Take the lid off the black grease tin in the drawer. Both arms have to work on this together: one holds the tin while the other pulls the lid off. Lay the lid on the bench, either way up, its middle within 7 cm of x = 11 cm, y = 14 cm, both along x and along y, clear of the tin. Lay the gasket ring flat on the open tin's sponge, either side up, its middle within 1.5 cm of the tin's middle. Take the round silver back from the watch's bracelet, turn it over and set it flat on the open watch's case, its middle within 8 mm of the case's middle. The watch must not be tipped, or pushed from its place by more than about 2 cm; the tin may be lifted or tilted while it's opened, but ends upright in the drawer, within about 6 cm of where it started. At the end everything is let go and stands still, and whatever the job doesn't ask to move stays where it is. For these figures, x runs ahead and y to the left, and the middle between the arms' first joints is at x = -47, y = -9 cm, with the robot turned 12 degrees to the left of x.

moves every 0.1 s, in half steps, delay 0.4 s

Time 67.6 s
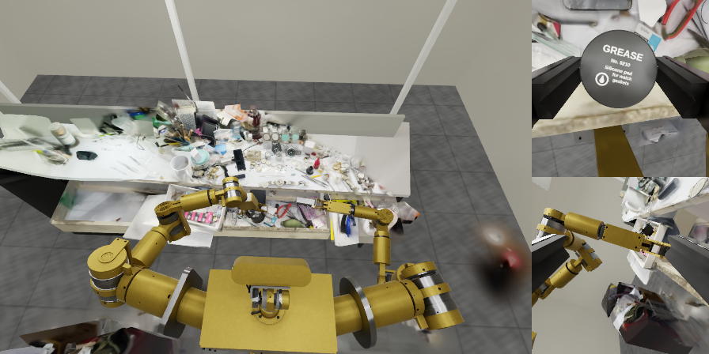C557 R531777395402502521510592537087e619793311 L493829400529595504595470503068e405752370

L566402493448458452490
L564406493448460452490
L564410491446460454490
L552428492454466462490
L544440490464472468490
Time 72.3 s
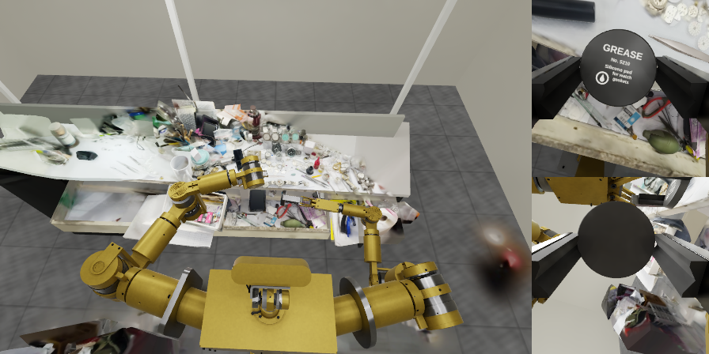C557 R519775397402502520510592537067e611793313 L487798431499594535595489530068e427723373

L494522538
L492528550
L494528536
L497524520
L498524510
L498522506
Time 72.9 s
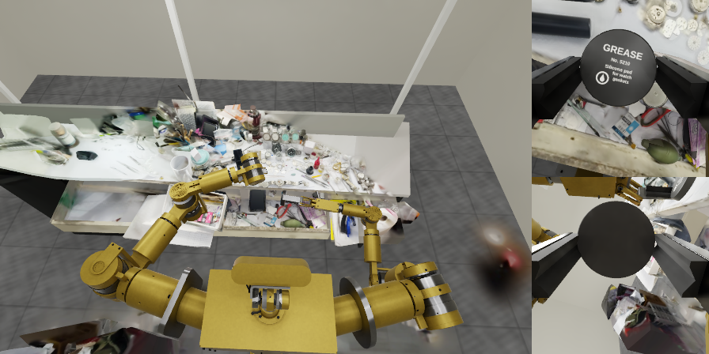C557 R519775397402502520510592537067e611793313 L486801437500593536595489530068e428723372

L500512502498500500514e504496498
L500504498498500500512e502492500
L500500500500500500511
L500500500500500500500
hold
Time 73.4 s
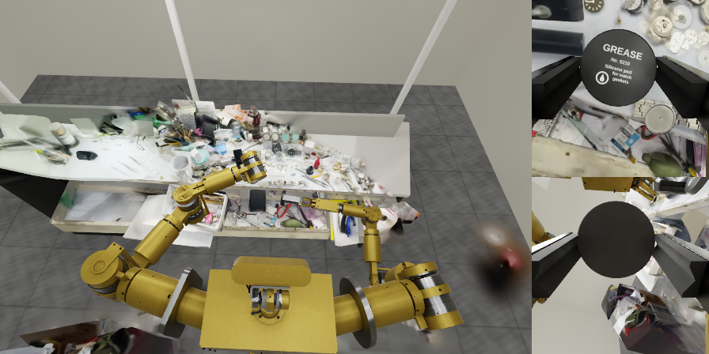C557 R519775397402502520510592537067e611793313 L486806442499594535595489530068e431725371

hold
hold
hold
L500486496
L500474490
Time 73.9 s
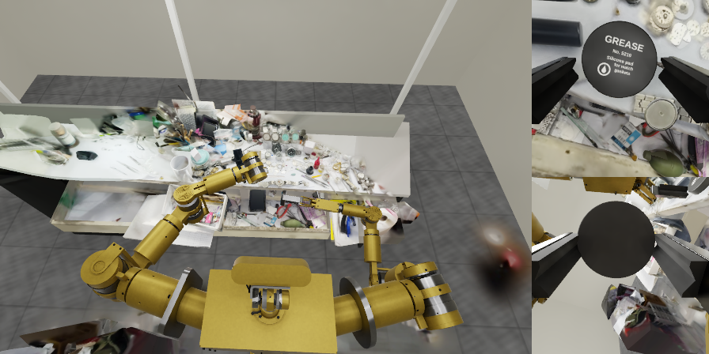C557 R519775397402502520510592537067e611793313 L486807441500594534595490530078e431724371

L505458476491496486500
L506448462481492473500
L506446454468488451506
L507448446459484438506
L503452446457480434507
L507456444455480432500
L509460442455480432500
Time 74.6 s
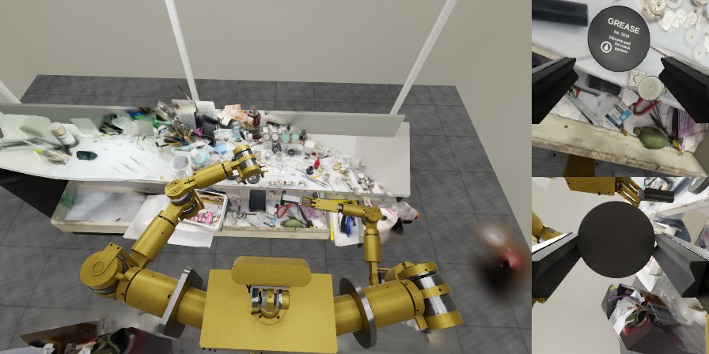C557 R519775397402502520510592537067e611793313 L489799433513596524591479535078e421723375

L513464443455480434500
L517470439453482434500
L521472439453482434500
L525476439453482436500
L529478439451482436500
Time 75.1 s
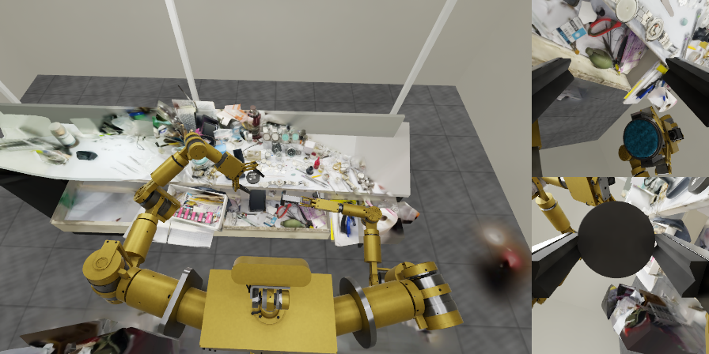C557 R519775397402502520510592537067e611793313 L494784417567574494561451562084e389739376

L550490450468490461500
L574502458485496485500
L567494473496500494500
L543498482
L520500493
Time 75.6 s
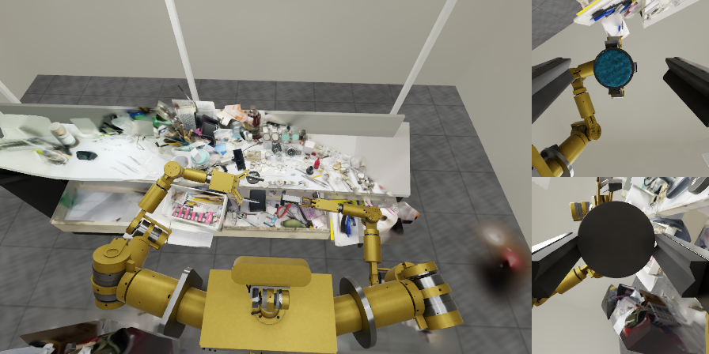C557 R519775397402502520510592537067e611793313 L502775403597521487521458588084e376767359

L506500496
hold
hold
hold
hold
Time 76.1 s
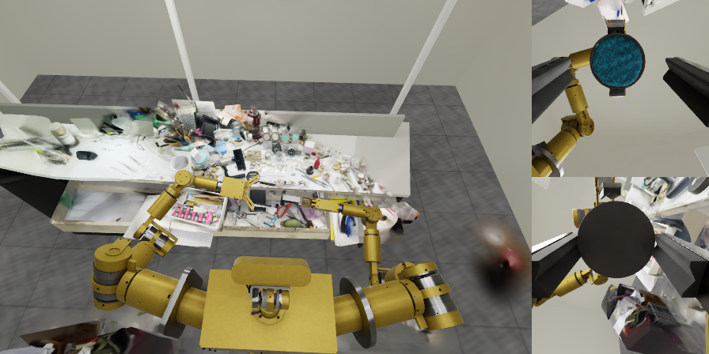C557 R519775397402502520510592537067e611793313 L513774398598516487518460590084e382772356

L514500497
L526500493
L538500490
L544502490
L540504490
L532504493
L518502495500500500460
L506498498500500500460
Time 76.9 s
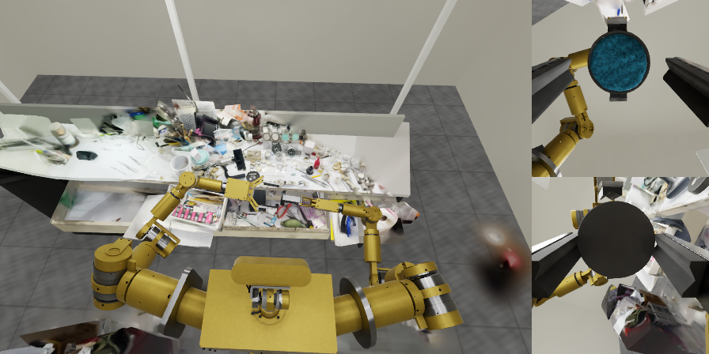C557 R519775397402502520510592537067e611793313 L519774396598516488518460590084e385772356

L500500500500500500460
L500500500500500500460
L500500500500500500460
L500500500502500500460
R500500500500500500514
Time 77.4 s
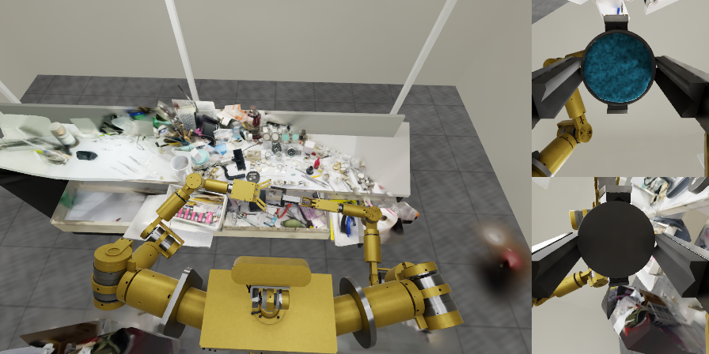C557 R519775396402502520510592537067e611793313 L524775396598516488517461590067e389772356

R500500500500500500513
R500500500500500500512
R500500500500500500505
hold
hold
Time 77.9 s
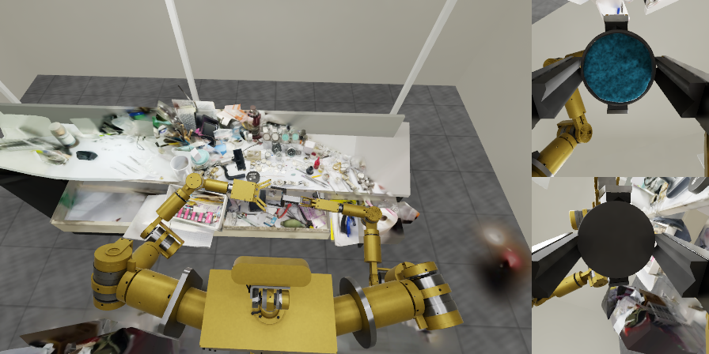C557 R519775396402502520510592537071e611793313 L524775396598516488517461590067e389772356

hold
R514498497 L486502503
R528500495 L472504505500502502490
R536524500495510484495 L456530508517514517490
R538546504491520468495 L446554511535526530490
R528572509488532451484 L435566519548536540490
R519592515485542439487 L425576520554542548490
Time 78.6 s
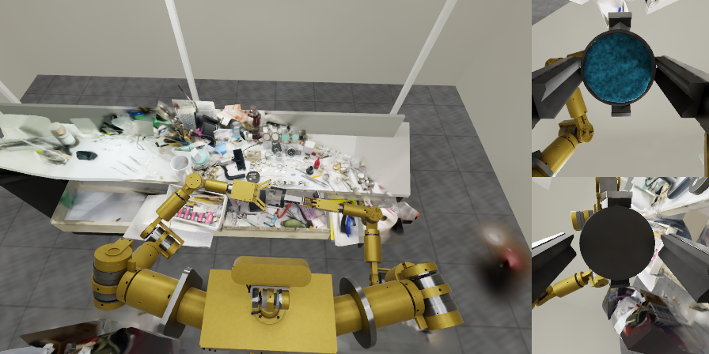C557 R521775396402501520509592537078e612793312 L523775395598516487519460590067e389771357

R513594519485536437480 L425578524556542549490
R506546510494520462488 L459542516533524528490
R504500502507508486492e832254701 L492504506508506506490
R524556499498522458500e704216751 L468536505525520521490
R549602510489540430489e511282736 L447582513548538544490
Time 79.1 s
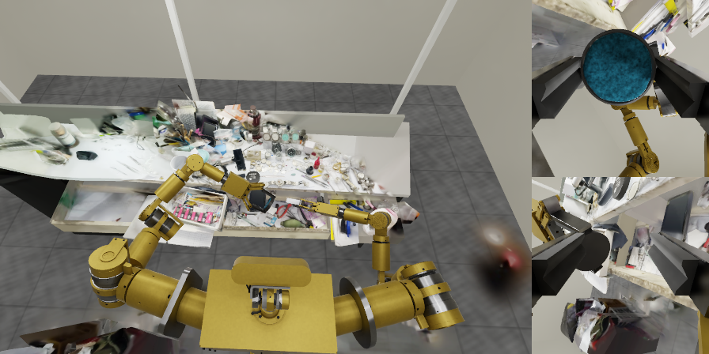C557 R528793399419542541552584516059e621792311 L506794397580554473558444559067e390756369

R568618535488556412489e355358691 L451592518556544549490
R557592555494560410480e254416632 L469600513556546549490
R506560540494548422487e220452559 L481606513556546549490
R474564511485540435480 L492604510552544548490
R482580505481540437488 L500602506550542546490
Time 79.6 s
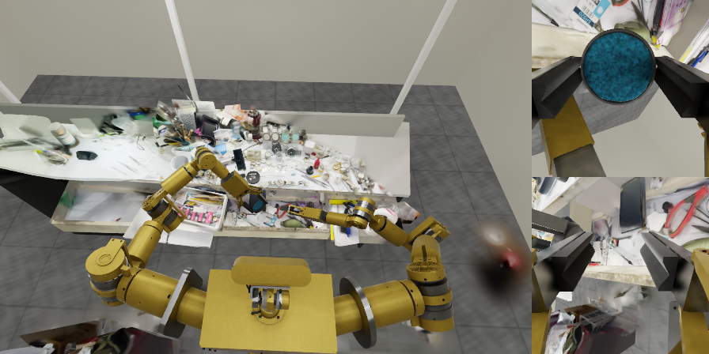C557 R528809398446570546577563494042e640766342 L494809401554581479583451525067e397747374

R483582513488522465493 L506586502536532532490e568530463
R489592521493508486500e424496463 L506570498523522521490
R499568516 L504564502510510510490
R504542508 L504564502
R500518504 L500552506
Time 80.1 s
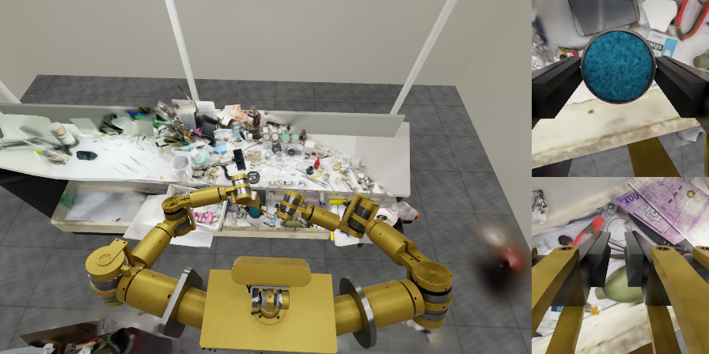C557 R535831408519587546589504454013e585753354 L490835406512599512596492474067e415746370

R498504500 L500542504
L502522500
L500506498
hold
hold
